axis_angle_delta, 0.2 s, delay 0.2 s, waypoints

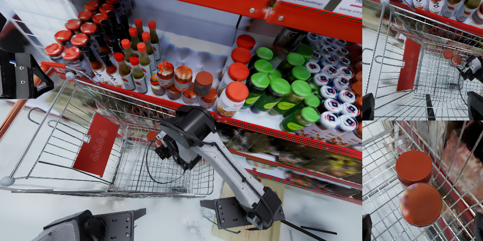R 322 24 -213, 57 41 -71, 63 -78 6, 91. L 276 264 319, 49 -1 -87, -5 -100 -1, 87. Camera 56 6 562, 44 -10 -89, -11 -99 5

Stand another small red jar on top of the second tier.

right position: 0.7 0.5 -1.8; rotation: 0.16 -0.68 0.71 1.6; gripper: 9.2
left position: 0.0 -0.1 0.0; rotation: 0.03 0.33 -0.95 0.9; gripper: 8.7
